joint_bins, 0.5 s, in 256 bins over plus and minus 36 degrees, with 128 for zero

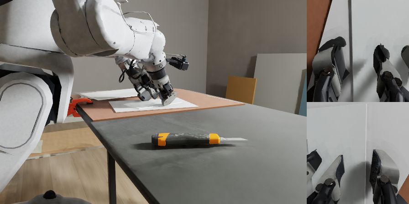R joints -71 -83 42 -88 -61 35 52, 385 53 28, 44 33 -83, 20 -94 -26, 37. L joints 92 -75 -63 -105 59 37 -44, 367 140 27, 54 -12 -83, 20 -94 26, 36. Camera -36 -768 189, 41 90 -18, 91 -41 -1

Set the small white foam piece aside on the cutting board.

128 127 128 129 128 127 127 76 128 128 128 127 129 129 127 76
